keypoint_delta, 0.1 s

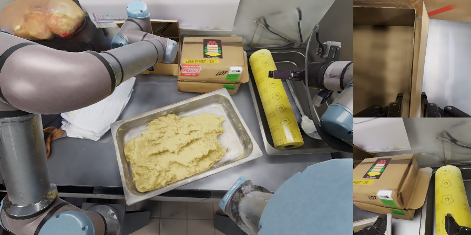R 351 535 425, -35 71 62, 94 29 19, 87. L -146 724 639, 0 100 5, -4 5 -100, 30. Camera 769, -2 90 44, 100 3 0

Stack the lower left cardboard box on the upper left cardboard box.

R500500500496499499505501501 L500501499501499529499502470
